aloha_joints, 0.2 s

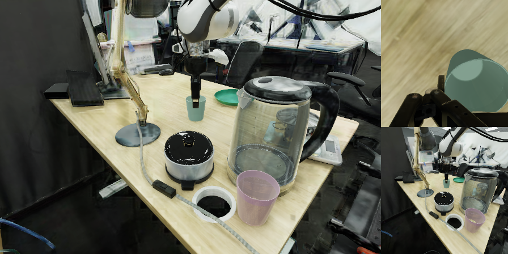R joints 11 39 -6 -90 6 129 -43, 697 66 68, 0 0 -100, -71 70 0, 74. Camera 204 530 349, 65 -58 -49, -67 -74 -2
[0.184, 0.689, -0.108, -1.569, 0.107, 2.244, -0.754, 0.84]

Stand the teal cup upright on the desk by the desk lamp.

[0.181, 0.697, -0.104, -1.568, 0.111, 2.252, -0.757, 0.39]
